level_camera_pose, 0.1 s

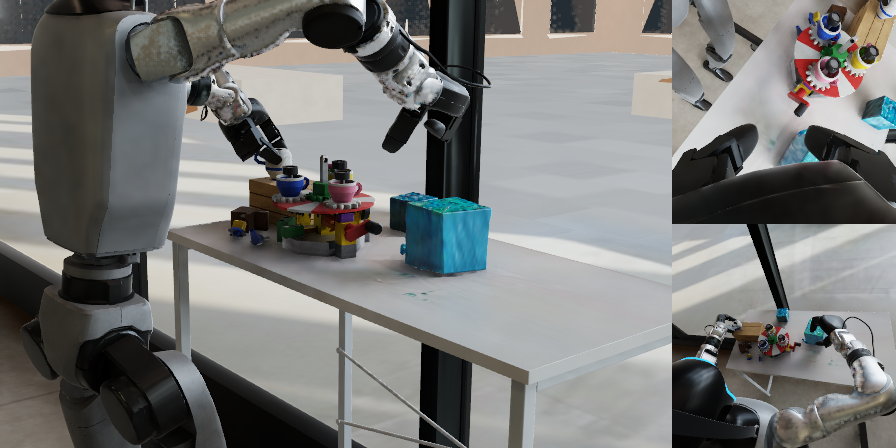R 84 174 1268, -46 77 44, 36 -29 89, 39, tips -27 54 126, -27 100 119, -53 38 50. L -97 261 1660, 70 70 -12, 19 -2 98, 47, tips 23 55 123, 27 109 126, 50 39 48. Camera 372, 0 22 97, 100 -1 0
R521544567454577544536471589039t500500500i500500500m500500500 L476565665570570488519498598047t500500500i500500500m500500500

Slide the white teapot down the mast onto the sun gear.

R521544567454577544536471589045i500499500 L476565665570570488519498598000
